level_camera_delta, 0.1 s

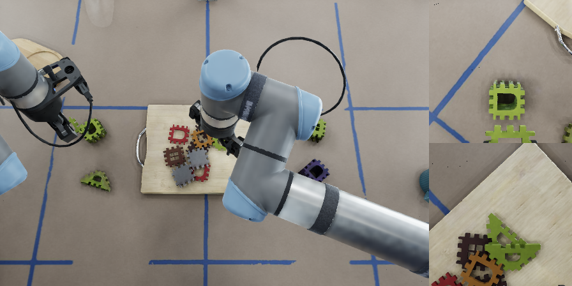R 10 735 280, -3 100 3, 73 5 -68, 87. L -344 723 304, 0 100 0, 62 0 -79, 47. Camera 815, 1 94 35, 100 -1 0

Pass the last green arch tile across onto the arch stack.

R502504501500500500499 L502502502500500500487
